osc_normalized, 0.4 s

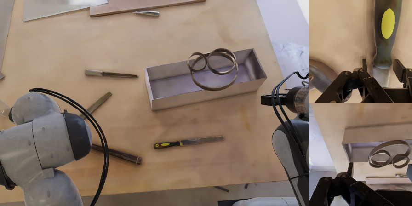R 351 -357 405, 51 -2 -86, 0 100 -2, 88. L 425 466 13, 11 -13 -99, 76 65 0, 49. Camera 13 60 1132, 43 -2 -90, -7 -100 -1

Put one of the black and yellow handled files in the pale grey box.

[0.000, 0.000, 0.000, 0.000, 0.000, 0.000, -1.00, 0.004, 0.003, 0.001, 0.000, 0.000, 0.000, 1.00]
